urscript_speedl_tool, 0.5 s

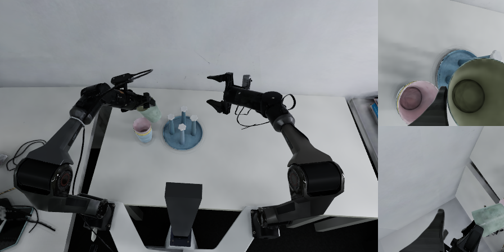R 91 601 525, -75 35 56, 3 87 -50, 81. L -155 663 504, 44 79 44, 90 -42 -13, 75. Camera 900, 2 85 53, 100 -2 0

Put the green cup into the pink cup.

speedl(in_tool([0.000, 0.000, 0.000, 0.00, 0.00, 0.00]), a=5) # right
rq_move(51) # right
speedl(in_tool([-0.027, -0.028, -0.007, 0.26, 0.03, 0.44]), a=5) # left
rq_move(82) # left
